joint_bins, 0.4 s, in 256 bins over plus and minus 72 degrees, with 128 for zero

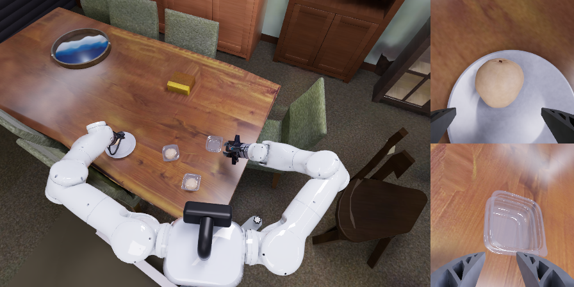R joints 15 -54 -55 -94 57 -6 3, 521 -37 98, 40 61 -68, 88 -6 47, 26. L joints -23 -27 61 -69 -139 27 22, 528 571 92, 43 24 -87, 49 -87 0, 73. Camera -101 -21 1208, 51 3 -86, 8 -100 1

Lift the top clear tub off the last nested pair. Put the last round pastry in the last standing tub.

125 124 130 130 129 129 126 80 135 124 127 135 126 127 123 225
